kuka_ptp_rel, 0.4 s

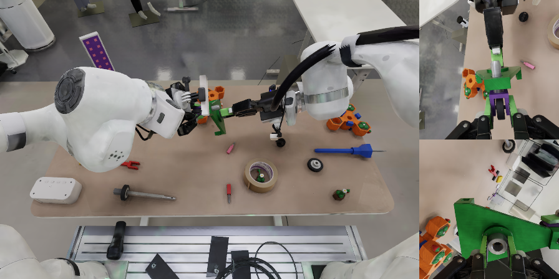R joints 36 -4 -17 -136 88 117 111, 449 -40 190, -1 95 -30, -51 26 82, 30. L joints -40 -28 -2 -151 -7 168 52, 400 44 254, 50 -49 -71, -86 -17 -49, 25. Camera -10 -1 721, 56 2 -83, 0 -100 -2

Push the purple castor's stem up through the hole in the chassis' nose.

R: PTP_REL {A1 -0.03, A2 0.03, A3 0.02, A4 0.00, A5 0.08, A6 0.03, A7 -0.01}
R: GRIP(0.0)
L: PTP_REL {A1 0.37, A2 0.59, A3 -0.81, A4 0.77, A5 0.21, A6 -0.16, A7 -0.71}
L: GRIP(0.0)
